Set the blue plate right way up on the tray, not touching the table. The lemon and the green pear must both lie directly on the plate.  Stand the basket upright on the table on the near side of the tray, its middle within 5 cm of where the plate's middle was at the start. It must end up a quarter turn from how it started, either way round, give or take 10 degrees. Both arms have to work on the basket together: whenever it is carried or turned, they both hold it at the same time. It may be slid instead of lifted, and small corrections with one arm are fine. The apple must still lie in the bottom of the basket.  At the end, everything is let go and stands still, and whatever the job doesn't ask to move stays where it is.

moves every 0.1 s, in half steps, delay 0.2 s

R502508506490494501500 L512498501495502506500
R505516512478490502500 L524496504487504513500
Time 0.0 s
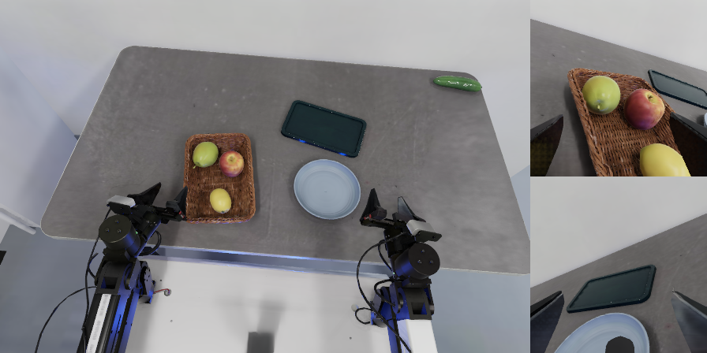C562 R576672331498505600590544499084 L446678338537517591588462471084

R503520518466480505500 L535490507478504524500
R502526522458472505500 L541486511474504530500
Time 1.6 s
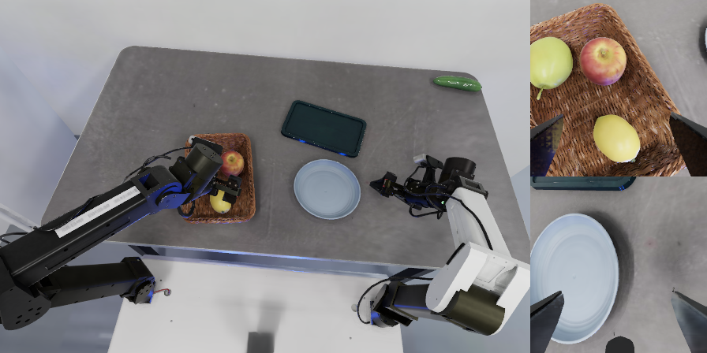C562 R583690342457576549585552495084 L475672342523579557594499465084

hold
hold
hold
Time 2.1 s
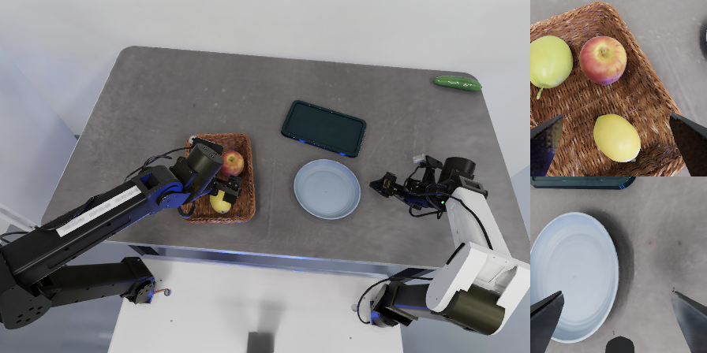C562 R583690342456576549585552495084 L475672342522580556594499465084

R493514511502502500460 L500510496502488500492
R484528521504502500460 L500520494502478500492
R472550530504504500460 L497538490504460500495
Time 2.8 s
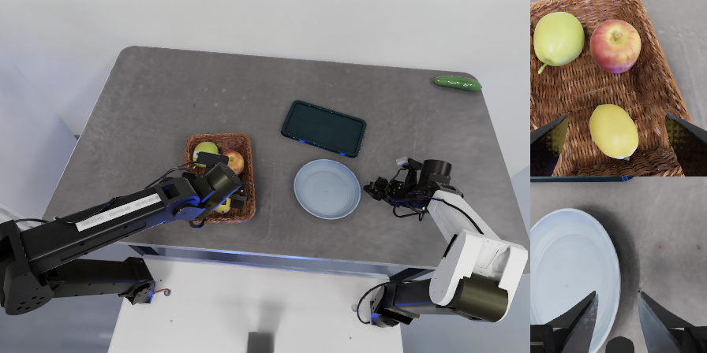C562 R576701347457575549585552496029 L476681339506578562599502489076

R485526513 L494588519505474494500
R491518509 L498564522506490496500
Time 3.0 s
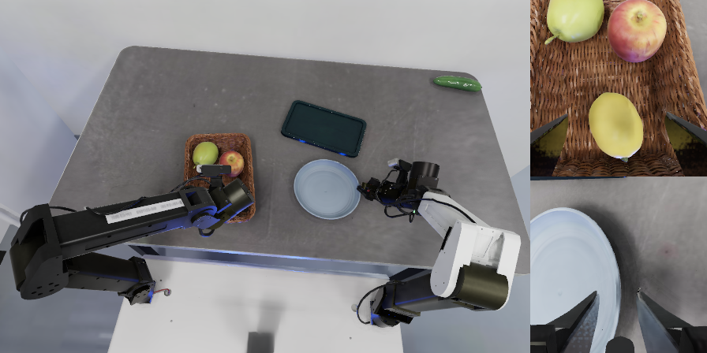C562 R574706349457575550586552496028 L474690338493578563600503507076

R493516507 L500546518504496498500
R498510504500504502471 L499528514
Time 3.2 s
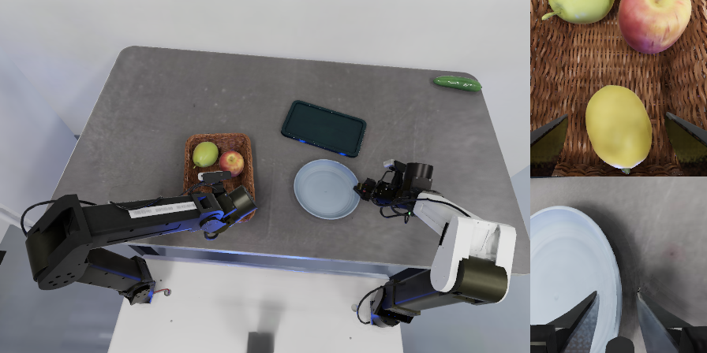C562 R572707350457575551586552497028 L474697339490577563599502513076

R500504502500502502471 L497522508
R500500502500502500486 L496512504502500500460
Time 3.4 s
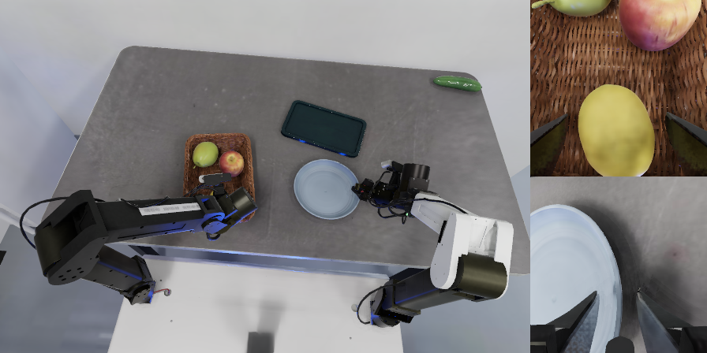C562 R571709351457574551586552496021 L474702341490577563599500515076

R498500500500502500495 L496506502500500500460
R500500500500502500495 L496502502500500502460
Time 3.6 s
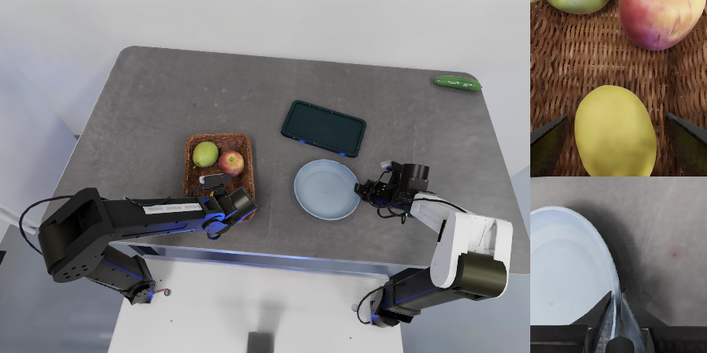C562 R571709351457574551586552496005 L474704342490576564599499516069

R500500500500500500495 L496502500500500502460
R500474500 L496478500500500502460
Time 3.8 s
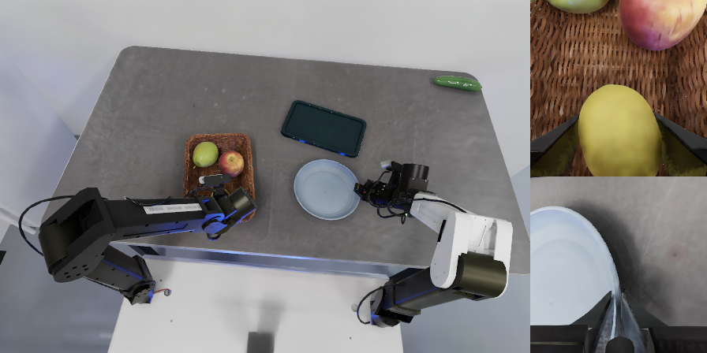C562 R571709351458575551586552496005 L474704342490576564599499516055

R500448500 L496454500500500502460
R498432502 L496422498
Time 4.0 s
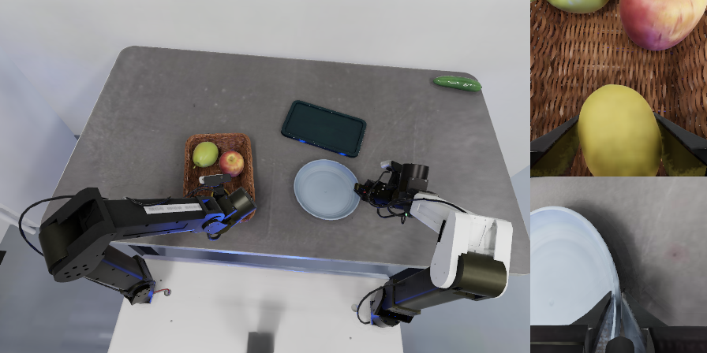C562 R572709351458575551586551495005 L474704342490576564599499516055

R498436498 L492408497
R496464496 L490420495
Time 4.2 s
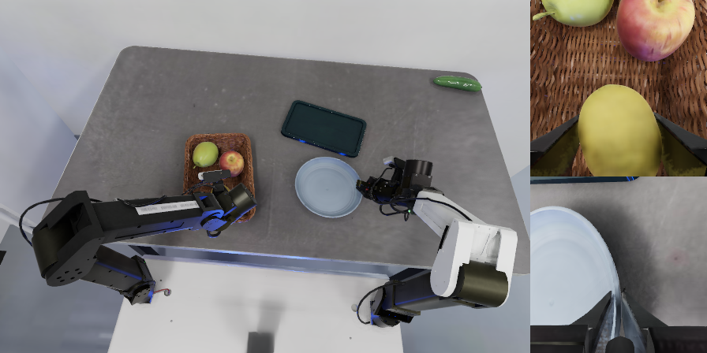C562 R572704351459575551586551495005 L474697343491576565599498516055

R496486498 L487444493497500506490
R496496498 L490476495497500506490
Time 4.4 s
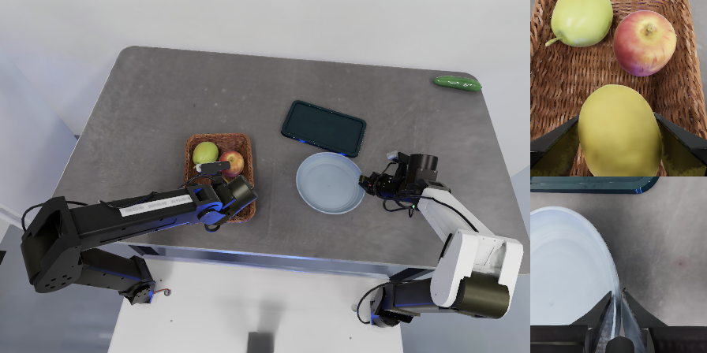C562 R572698351459575551586551495005 L475688343492576565599497515054

R498494502 L492494497
R498494502 L494502497
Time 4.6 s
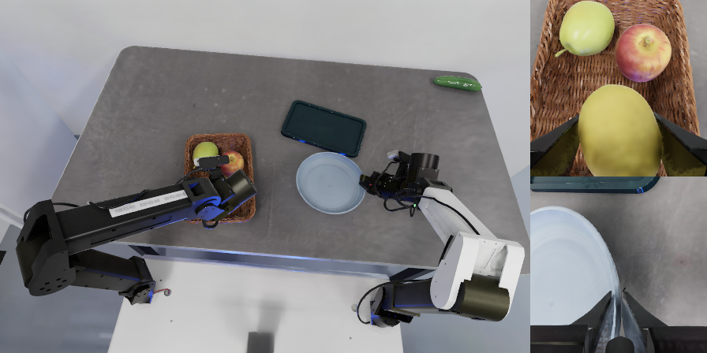C562 R572698350459576551586551495005 L474683342491576564599499515054

R496494504 L496502498
R496494504 L496502498
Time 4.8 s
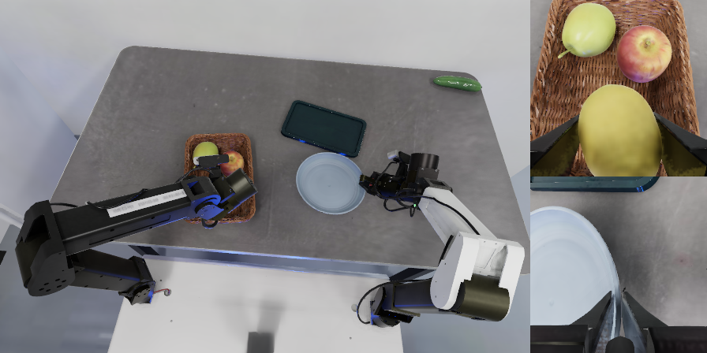C562 R572698350458576550586551495005 L474683342491576564599499515054

R498494504
R498494504
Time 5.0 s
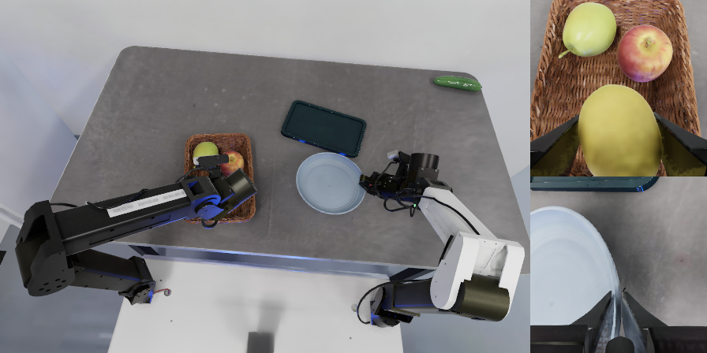C562 R572698350458576550586551495005 L474683342490576564599500515054

R496494504
R496494504
R498494504
R498494504
R498494504
R496494504
R496494504
R494494529
R493492555
R491492589502502502495
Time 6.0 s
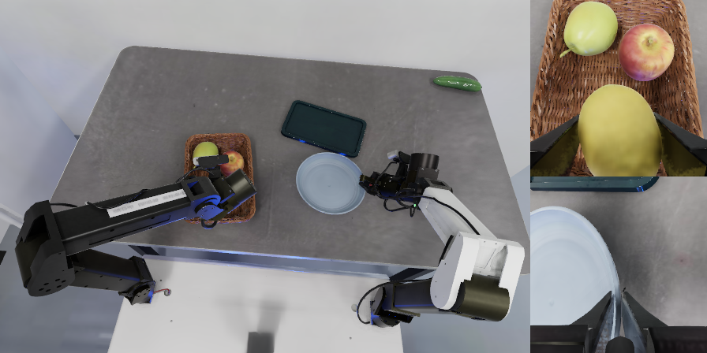C562 R572698351458576550586551495005 L474683342490576564599500515054

R491492609
R490494621498502502495
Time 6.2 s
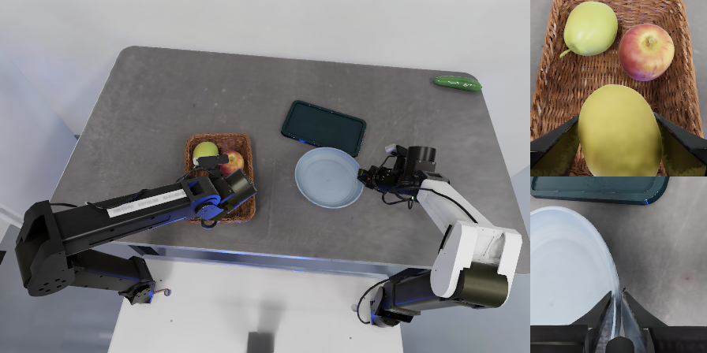C562 R571698357458575550586551496005 L474683342490576564599500515054

R488496621
R488498617
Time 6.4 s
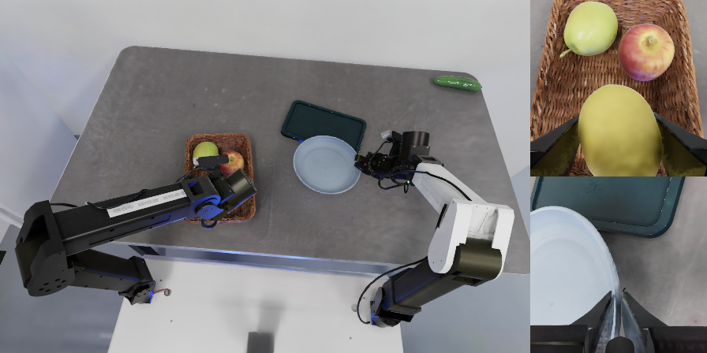C562 R570697368458575550586551496005 L474683342490576564599500515054

R488500615
R488500617496502502495
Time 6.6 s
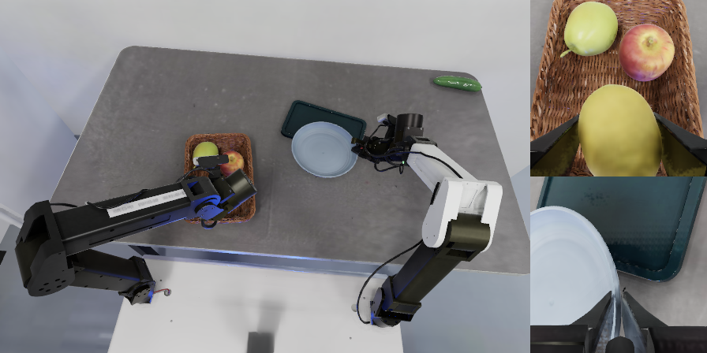C562 R569696381458575550586551496005 L474683342490576564599500515054

R488502617494502502495
R487516603494502502495
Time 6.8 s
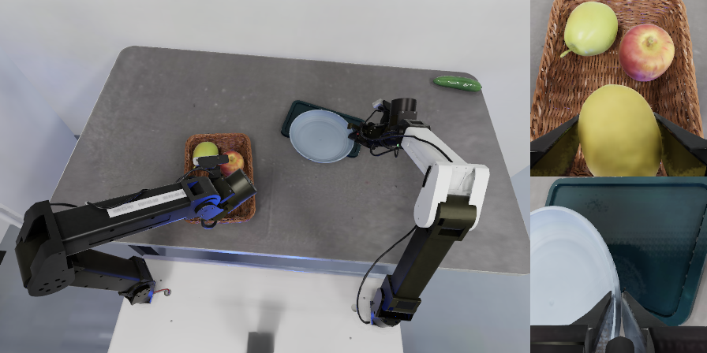C562 R568696393458575550586551496005 L474683342490576564599500515054

R489528589494502500495
R493546555494502500495
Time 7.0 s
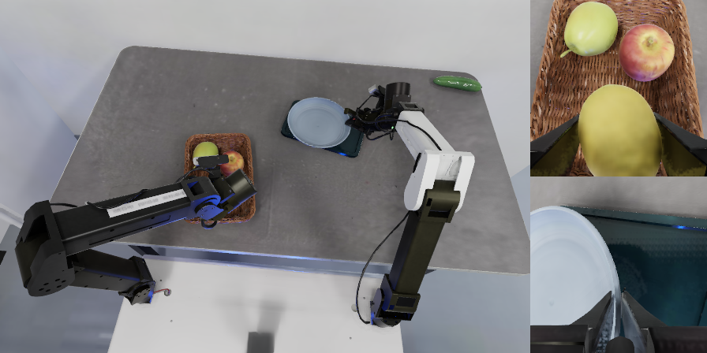C562 R567696405458576550586551496005 L474683342490576564599500515054

R496554526494502502495
R499546510 L517500517502506498490
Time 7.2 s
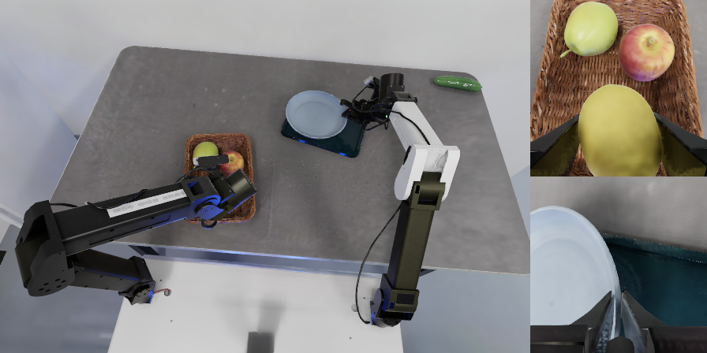C562 R566699413458576549586551495005 L474683342490576564599500515054

R499534508 L535502533504510496490
R499522506 L563502555507518489490
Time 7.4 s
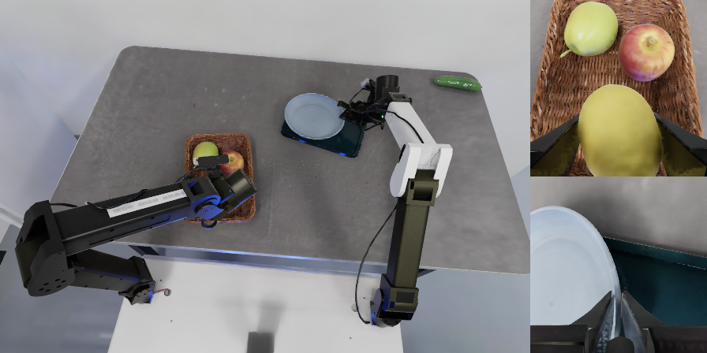C562 R566704414458577547586551493005 L474683342490576564599500515054

R500520504 L578502566507524487490
R500514502500502502523 L591500577509530485490
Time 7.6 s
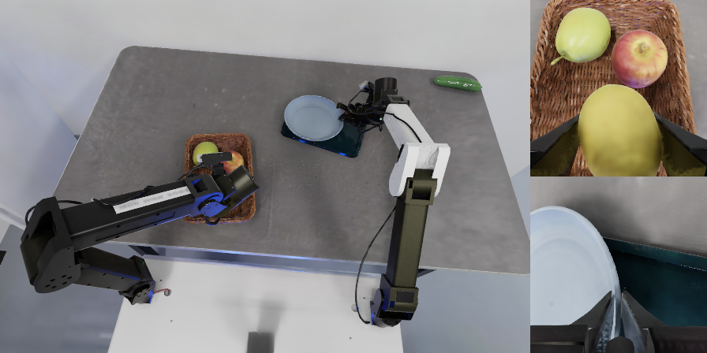C562 R566706415458577548586551493005 L477684346492575565599499513054

R500510502500502502523 L597500582511532485490
R500510500498500500517 L601500584511532485490
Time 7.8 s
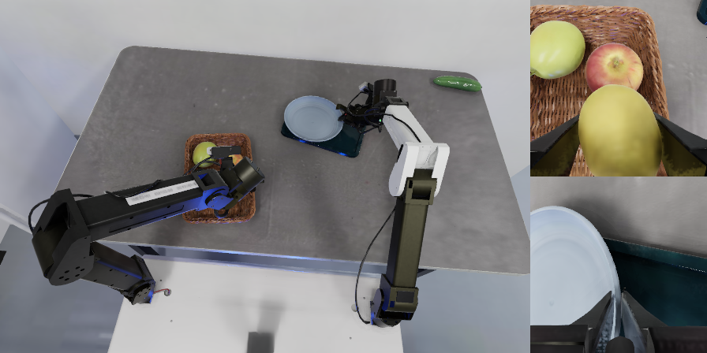C562 R566707415458577548586551494008 L483684352499574567600496506054

R500508500 L603498584511534485490
R511488493 L601498584511534485490
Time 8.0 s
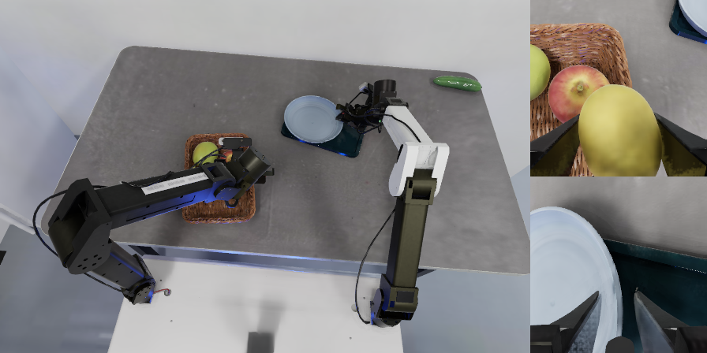C562 R566707415458577548586551494026 L492685360508572569600492497054

R525468488 L601498582511534483490
R541434464504498498500 L601498582511534483490
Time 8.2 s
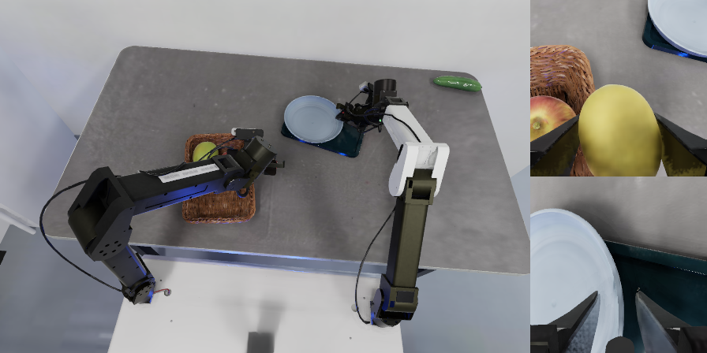C562 R566707415458577548586551494027 L501686368517570570599489487054

R554406445509496493500 L601498582511534485490
R538422406521488482514 L601498580513534485490
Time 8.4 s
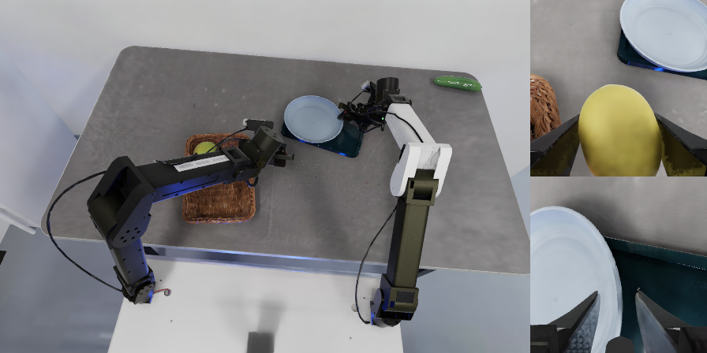C562 R568703413458577547586551493027 L509686376526567570596485478054

R518452376528482474514 L599500578513534485490
R509466367535478467508 L599500580511534485490
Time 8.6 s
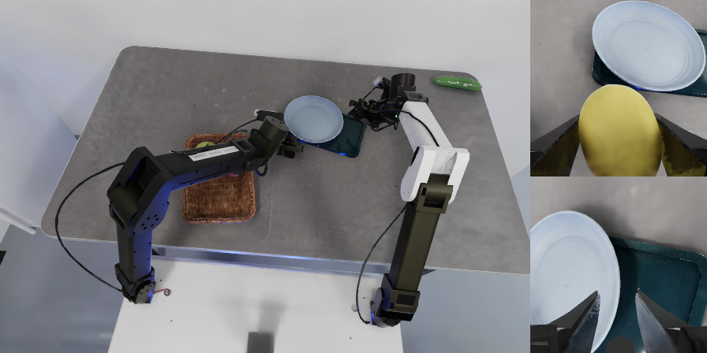C562 R573694407460576551587549497030 L518687383535564569593482469054

R511462373541478464500 L597500580511534485490
R514460378541480464500 L590500571511532487490
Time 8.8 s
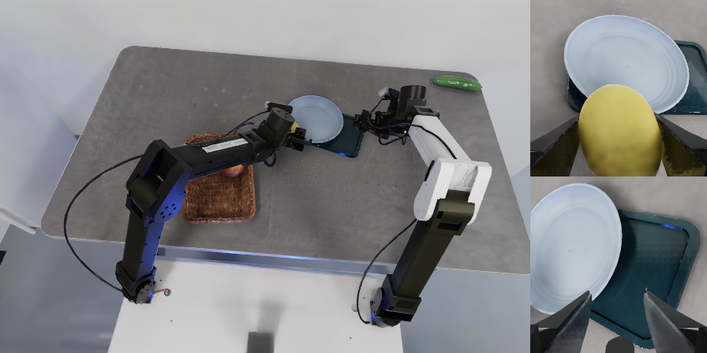C562 R574690392462575554591542506040 L527687391544560567589479460054

R512464383539480467500 L584504563509530487490
R510472409532484473500 L570504548507526489490
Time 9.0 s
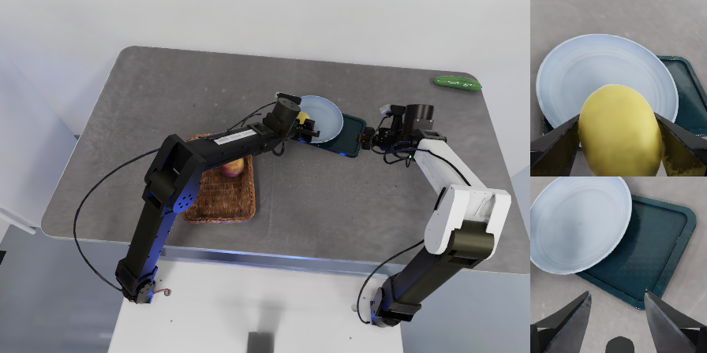C562 R574686379466572560594530517041 L535687399552556565585477452054

R506480433522488478500 L555506540505524492490
R503490468513494487500 L534506519504516496490
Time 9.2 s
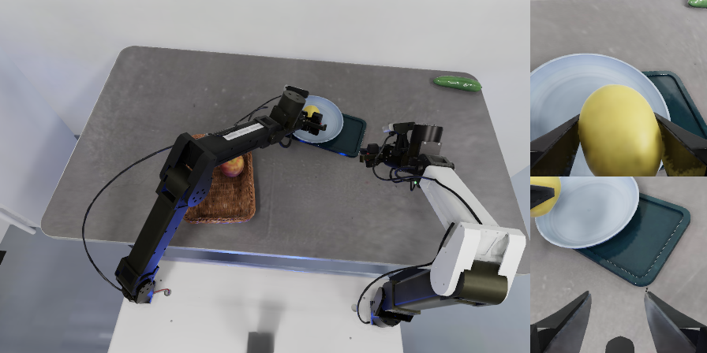C562 R575683368469568567595519526041 L542687405559551563580475445054

R503496490506498496500 L516506503502510498490
R504502500 L510504497500506500490
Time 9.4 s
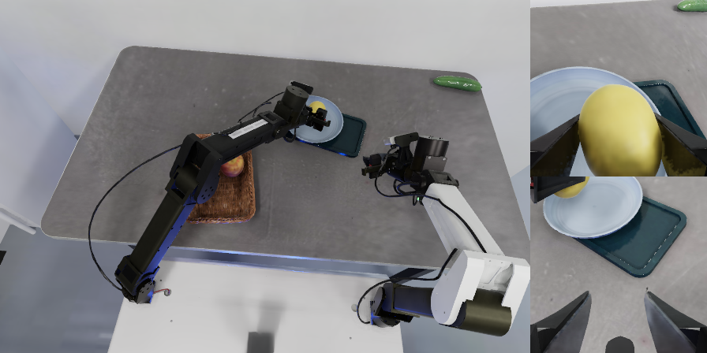C562 R576681362470565570595512530041 L546688409563549560577475441054

R504502500 L510502497500506498490
L510504497500506498490
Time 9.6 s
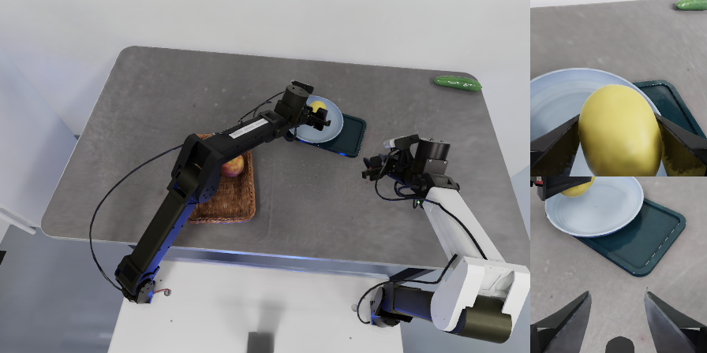C562 R576681361470565570595510531041 L547688409563550560576475440054

L510504497500506498490
L510504495500506498490
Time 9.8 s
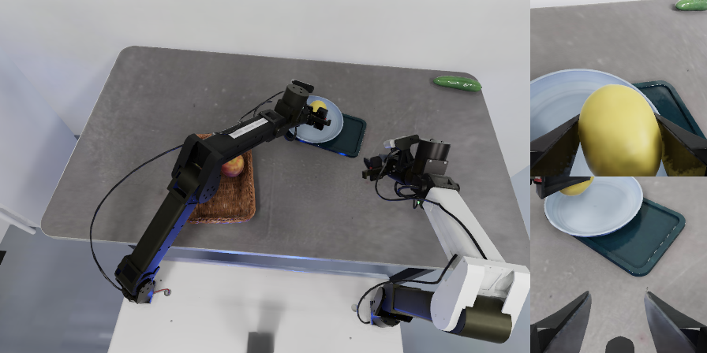C562 R576681361470565570595510531041 L547688410563550560576475440054

L510504495502506498490
L510504497502506498490
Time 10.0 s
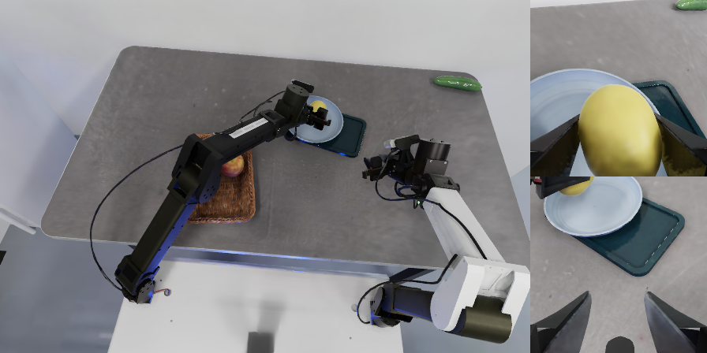C562 R576681361471565570595510531041 L547688410563550560576475440054

L510500497502506498490
L510498497502506496490
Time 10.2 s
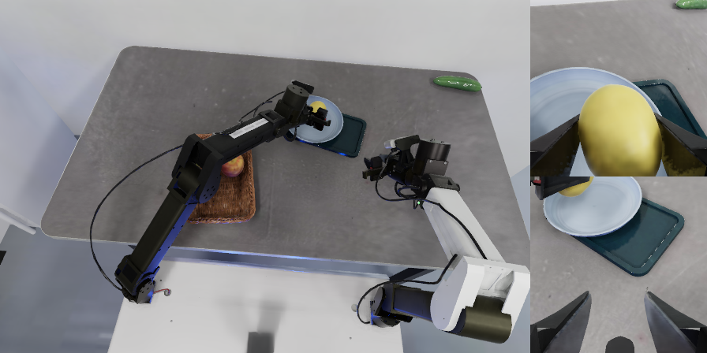C562 R576682361471564571595510530041 L547688409563550559576475440054

L510498497502506496490
L510498497502506496490
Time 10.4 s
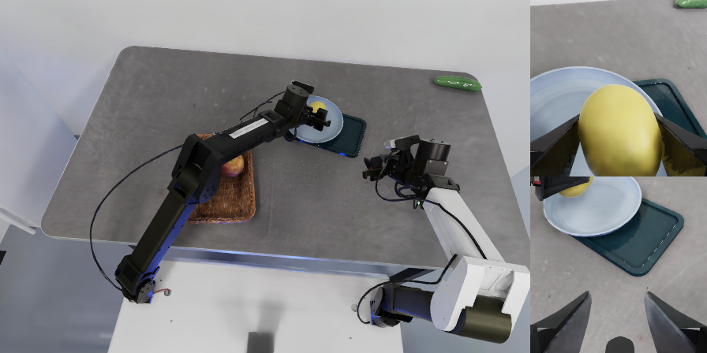C562 R576682361471564571595510530041 L547689409563550559576475440054

L510498497502506496490
L510498497502506496490
L506498500
L506500500
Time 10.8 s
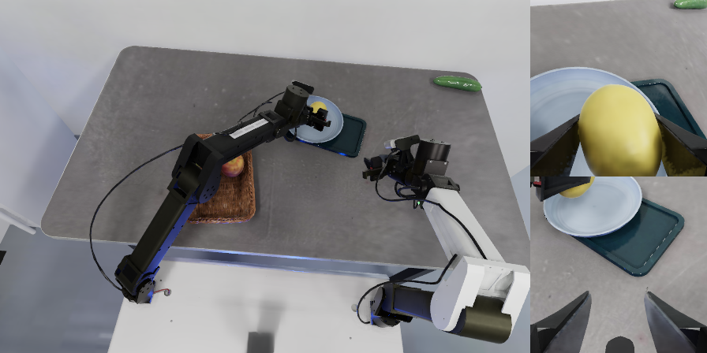C562 R576682361470564571595510531041 L547688409564549559575475439054

L506500500
L522514504512502503490
